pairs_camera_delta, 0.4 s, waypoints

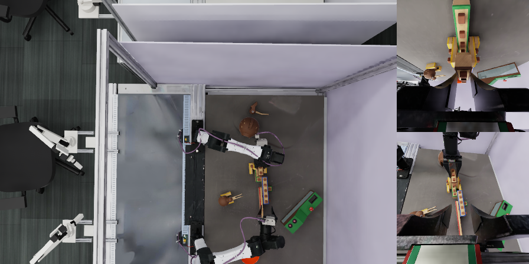R 359 398 1743, 14 -92 37, 98 8 -15, 50. L 348 192 1867, 5 26 96, 100 -6 -3, 31. Camera 2009, -3 -2 -100

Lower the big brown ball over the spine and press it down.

R: position x=-1 y=-61 z=+90 rotation rx=+5.4 ry=-7.0 rz=-8.0 grip=+1 | L: position x=+0 y=+0 z=+0 grip=-31
